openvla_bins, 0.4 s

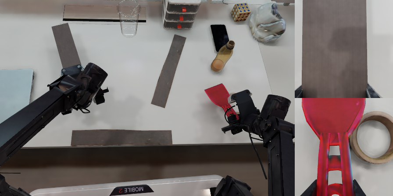R 306 70 840, -16 -9 98, 94 -31 13, 36. L -217 6 796, -23 4 97, 92 -30 24, 64. Camera 859, 7 -41 -91

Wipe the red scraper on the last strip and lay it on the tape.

158 127 156 138 136 184 58 170 125 173 127 120 114 147
